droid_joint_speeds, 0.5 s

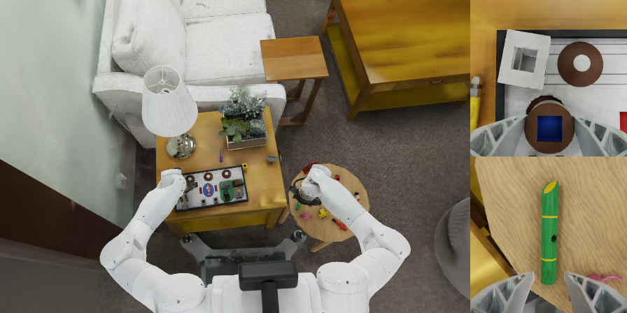R joints -58 -42 37 -89 138 26 -74, 371 -251 59, 1 1 -100, -55 -83 -1, 33. L joints 51 -42 -29 -79 -107 45 45, 478 271 47, 25 1 -97, 8 -100 1, 37. Camera 17 59 1433, 40 -2 -92, -7 -100 -1

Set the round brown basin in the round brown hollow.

[0.10, 0.04, -0.14, 0.01, 0.05, -0.04, 0.06, 0.70, -0.01, -0.01, 0.02, 0.03, 0.02, -0.02, -0.03, 0.75]
